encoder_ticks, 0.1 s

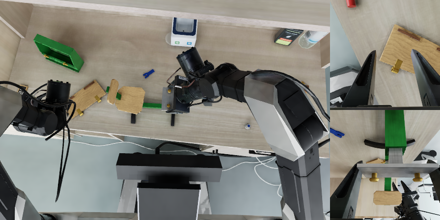R joints 37 128 -91 21 13 128, 357 -13 119, 2 50 -87, -100 5 0, 76. L joints -10 111 -34 -21 26 -73, 325 355 78, 34 35 -87, 89 -41 19, 40. Camera 152 -2 830, 23 0 -97, 2 -100 0
2464,3509,1011,2282,2196,3501,76,1938,3315,1659,1810,2340,1217,40

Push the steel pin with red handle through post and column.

2464,3509,1011,2282,2196,3501,35,1898,3437,1683,1709,2553,1183,39
